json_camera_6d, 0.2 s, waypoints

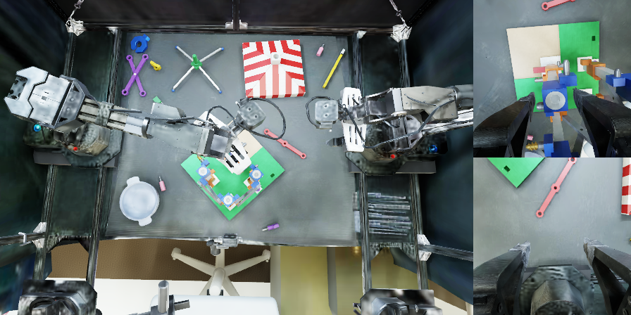R 245 -72 748, -32 15 93, 2 -99 17, 57. L -17 -27 707, 22 0 98, 64 75 -14, 43. Camera 935, 0 -18 -98
{"right": {"position": [0.245, -0.072, 0.748], "rotation": [-0.946, -0.077, -0.313, 0.023, -0.985, 0.170], "gripper": 0.057}, "left": {"position": [-0.017, -0.027, 0.707], "rotation": [0.733, -0.659, -0.169, 0.643, 0.752, -0.144], "gripper": 0.043}}

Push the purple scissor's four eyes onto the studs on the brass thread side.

{"right": {"position": [0.246, -0.072, 0.749], "rotation": [-0.947, -0.076, -0.313, 0.023, -0.985, 0.170], "gripper": 0.057}, "left": {"position": [-0.031, -0.037, 0.686], "rotation": [0.733, -0.660, -0.168, 0.644, 0.751, -0.144], "gripper": 0.044}}
